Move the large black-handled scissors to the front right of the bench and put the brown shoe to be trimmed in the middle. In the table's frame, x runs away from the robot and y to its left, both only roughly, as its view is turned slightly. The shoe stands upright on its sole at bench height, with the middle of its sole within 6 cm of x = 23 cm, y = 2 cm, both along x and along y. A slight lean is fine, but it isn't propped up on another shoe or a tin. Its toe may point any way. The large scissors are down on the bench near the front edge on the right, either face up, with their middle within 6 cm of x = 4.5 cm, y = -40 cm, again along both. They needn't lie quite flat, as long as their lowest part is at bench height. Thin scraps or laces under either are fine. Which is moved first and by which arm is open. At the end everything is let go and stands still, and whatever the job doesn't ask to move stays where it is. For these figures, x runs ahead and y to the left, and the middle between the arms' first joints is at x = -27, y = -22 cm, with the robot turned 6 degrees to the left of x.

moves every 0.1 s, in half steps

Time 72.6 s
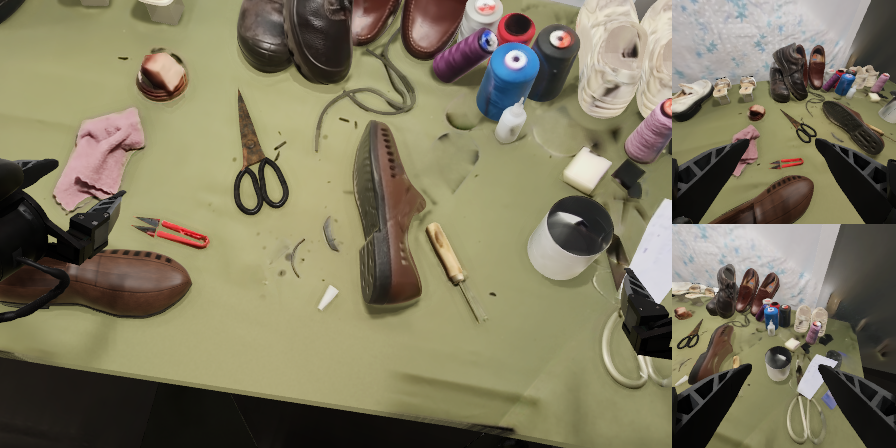C568 R583664306494558581600497510083e550655192 L434668329536559572590498457083e423653208

Le474488492
Le447474486
L500504498e437466484
L500504498e439464487
L500504498e440462489
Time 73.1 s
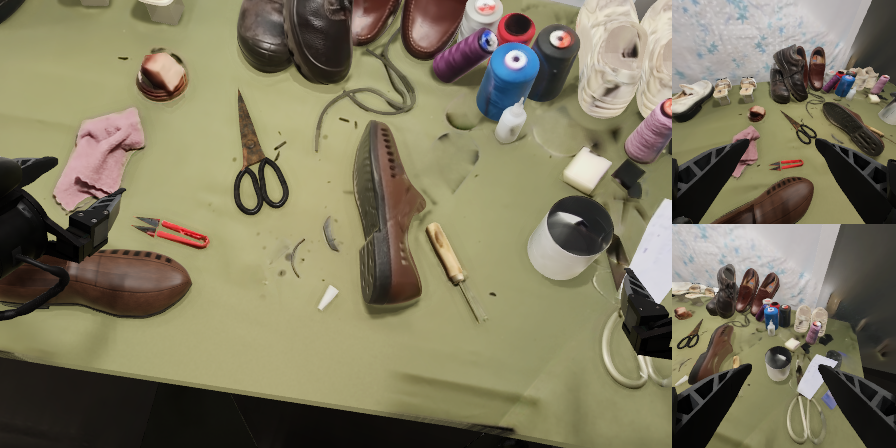C568 R583664306494558581600497510083e550655192 L434667329536559573591497458083e412647206

L499504496e440458491
L497506496e440456493
L497506496
L500504498
L500504498
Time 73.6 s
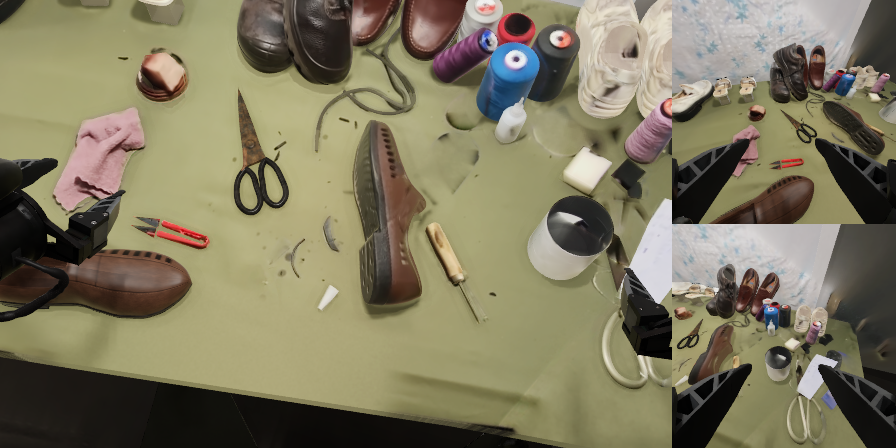C568 R583664306494558581600497510083e550655192 L433668329536559572590498457083e405643205

hold
hold
hold
hold
hold
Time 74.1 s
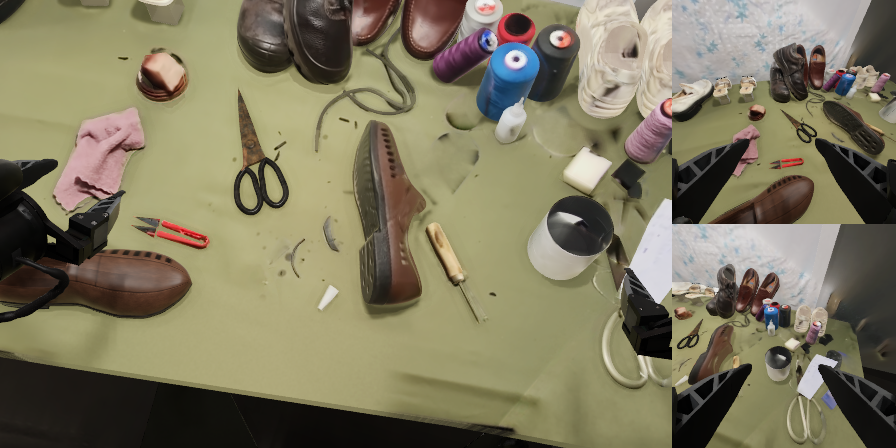C568 R583664306494558581600497510083e550655192 L433668329535559572590498457083e403641205

hold
hold
L507506509496496503500
L515512518492490503500
L539524541487480506500
